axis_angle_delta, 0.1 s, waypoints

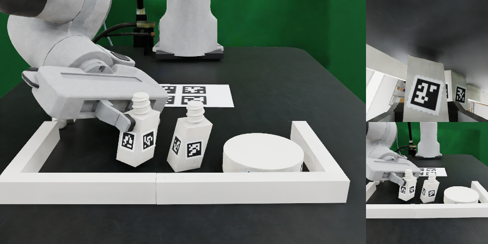R 577 -100 57, 68 65 -33, -73 63 -27, 33. Camera 1058 -64 261, -92 4 -39, 5 100 0

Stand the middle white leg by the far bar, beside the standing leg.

position: 0.0 0.0 -1.0; rotation: 0.02 0.91 0.40 0.1; gripper: 2.3
